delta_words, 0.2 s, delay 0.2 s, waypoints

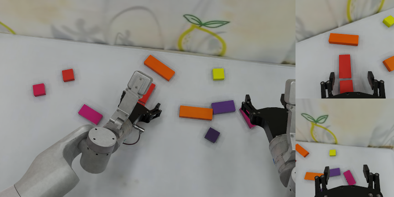R 259 817 284, -1 55 84, 100 -1 2, 71. L -11 978 340, 36 65 66, 87 1 -48, 71. Camera 1023, 0 94 33, 100 0 0

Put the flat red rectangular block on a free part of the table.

L left 10 up 1 away 3 close 22
